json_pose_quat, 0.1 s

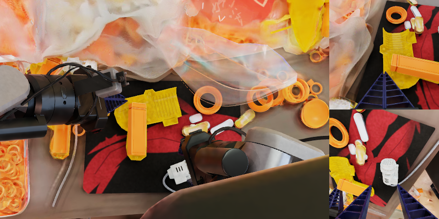R 183 -30 66, 17 19 -97, -98 -9 -19, 54. L 345 60 24, -1 -69 -72, -100 1 0, 2. Camera 154 20 915, 17 -4 -98, -24 -97 0
{"right": {"position": [0.183, -0.030, 0.066], "rotation": [0.129, -0.737, 0.664, -0.002], "gripper": 0.054}, "left": {"position": [0.345, 0.060, 0.024], "rotation": [0.266, 0.654, -0.657, 0.264], "gripper": 0.002}}

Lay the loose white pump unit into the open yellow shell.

{"right": {"position": [0.182, -0.032, 0.050], "rotation": [0.129, -0.742, 0.658, -0.001]}, "left": {"gripper": 0.000}}
